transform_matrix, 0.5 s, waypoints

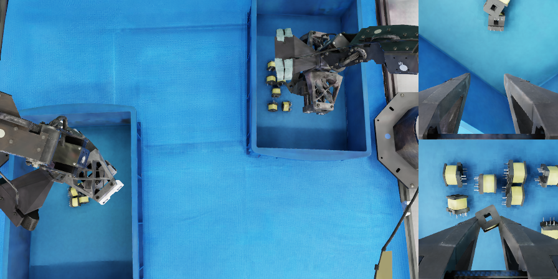R 110 -198 57, 0 30 -95, 100 0 0, 15. L -69 185 105, 0 -7 -100, 71 70 -5, 29. Camera -163 9 802, 21 -4 -98, 0 -100 4
right matrix: 0.002 1.000 0.003 0.110 0.953 -0.003 0.303 -0.198 0.303 0.003 -0.953 0.057; gripper: 0.015
left matrix: -0.706 0.709 -0.003 -0.069 0.707 0.704 -0.069 0.185 -0.047 -0.051 -0.998 0.105; gripper: 0.029

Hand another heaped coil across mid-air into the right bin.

right matrix: 0.004 1.000 0.007 0.110 0.960 -0.005 0.280 -0.202 0.280 0.006 -0.960 0.033; gripper: 0.000
left matrix: -0.665 0.747 -0.003 -0.079 0.747 0.665 -0.011 0.201 -0.006 -0.009 -1.000 0.079; gripper: 0.030
